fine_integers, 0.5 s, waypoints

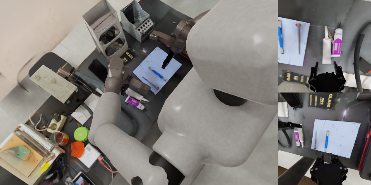R 260 -235 111, 6 30 -95, 9 -95 -29, 23. L 347 -16 41, -8 -3 -100, -21 98 -1, 60. Camera 56 219 1112, 20 -23 -95, -76 -65 0
25971,-23511,11136,-28393,-1156,-1030,2327,34713,-1562,4068,3185,-30440,345,5966

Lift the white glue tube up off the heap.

25974,-23511,11138,-28399,-1155,-1033,2232,34286,-1304,1589,3104,-30482,157,2684
